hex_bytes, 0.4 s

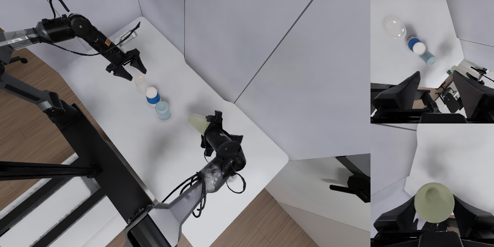R 86 617 160, -17 81 56, -19 53 -83, 70. L -190 579 370, 54 81 -22, 84 -55 5, 73. Camera 832, 0 96 27, 100 0 0

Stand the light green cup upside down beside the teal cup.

5CE7148829706728F85227808727CC6886856E4411
